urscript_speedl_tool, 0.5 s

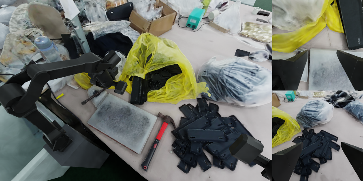R 353 391 51, 43 63 64, 83 0 -56, 86. L -127 605 378, 15 98 12, 91 -8 -41, 65. Camera 681, 0 85 52, 100 0 0

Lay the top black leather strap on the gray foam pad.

speedl(in_tool([0.000, 0.000, 0.000, 0.00, 0.00, 0.00]), a=5) # right
rq_move(0) # right
speedl(in_tool([0.038, 0.141, 0.059, -0.17, 0.16, -0.52]), a=5) # left
rq_move(61) # left
